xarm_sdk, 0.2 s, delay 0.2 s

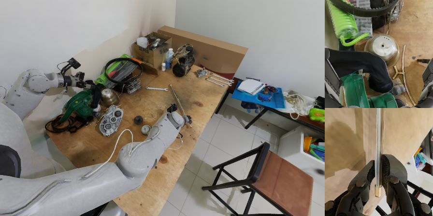R 667 -363 29, 69 -14 -71, 59 -45 67, 9. L 460 234 222, 81 -15 -56, -17 -99 1, 121. Camera 190 -482 770, 50 34 -79, 56 -83 0
right.set_servo_cartesian([666.7, -362.6, 29.4, 136.9, -13.0, 64.7])
right.set_gripper_position(67)
left.set_servo_cartesian([460.5, 233.7, 222.0, 178.6, -55.6, -8.4])
left.set_gripper_position(850)

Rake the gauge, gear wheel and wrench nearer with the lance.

right.set_servo_cartesian([665.5, -368.0, 17.9, 136.8, -11.8, 68.5])
right.set_gripper_position(0)
